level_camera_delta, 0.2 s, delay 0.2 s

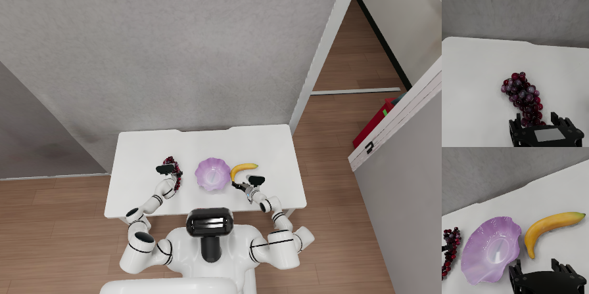R 87 1384 550, -37 70 61, 91 40 9, 63. L -304 1412 630, -8 77 63, 99 -4 16, 63. Camera 1468, -1 87 50, 100 1 0

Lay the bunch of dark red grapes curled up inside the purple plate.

R500500500500500500500 L499508506502501500500
